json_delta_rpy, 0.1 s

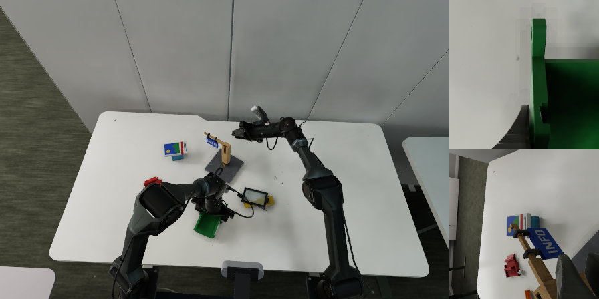R 540 4 167, 21 82 -53, 12 -56 -82, 16. L 239 85 38, -15 5 -99, -33 -94 0, 78. Camera -80 48 1042, 53 0 -85, 4 -100 3

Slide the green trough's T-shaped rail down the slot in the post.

{"right": {"grip": 0.15}, "left": {"rotation": {"roll": 0.0, "pitch": 0.1, "yaw": 0.1}, "grip": 0.37}}
